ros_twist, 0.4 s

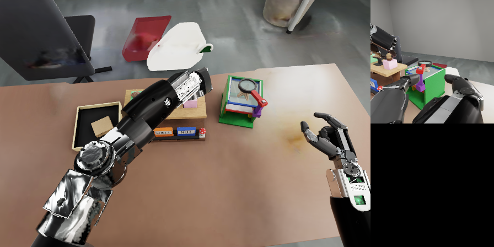R 343 -402 204, 91 42 0, 42 -91 0, 43, tips 15 17 150, 1 80 147, -6 34 78, -21 38 75, -39 42 75. L 514 -88 158, 54 21 -81, 37 -93 0, 21, tips -46 23 139, -33 67 135, -20 31 71, -5 35 68, 12 40 69. Camera 134 -23 667, 46 -6 -89, -12 -99 0

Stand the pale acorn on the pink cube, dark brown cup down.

right_twist: {linear: {x: 0.000, y: 0.000, z: 0.000}, angular: {x: 0.00, y: 0.00, z: 0.00}}
right_gripper: {position: 0.050}
right_thumb: {thumb_x: 0.000, thumb_y: 0.000, thumb_z: 0.000}
right_index: {index_x: 0.000, index_y: 0.000, index_z: 0.000}
right_middle: {middle_x: 0.000, middle_y: 0.000, middle_z: 0.000}
right_ring: {ring_x: 0.000, ring_y: 0.000, ring_z: 0.000}
right_little: {little_x: 0.000, little_y: 0.000, little_z: 0.000}
left_twist: {linear: {x: 0.000, y: 0.000, z: 0.005}, angular: {x: 0.00, y: 0.00, z: 0.00}}
left_gripper: {position: 0.024}
left_thumb: {thumb_x: 0.000, thumb_y: 0.000, thumb_z: 0.000}
left_index: {index_x: 0.000, index_y: 0.003, index_z: 0.001}
left_middle: {middle_x: 0.000, middle_y: 0.000, middle_z: 0.000}
left_ring: {ring_x: 0.000, ring_y: 0.000, ring_z: 0.000}
left_little: {little_x: 0.000, little_y: 0.000, little_z: 0.000}
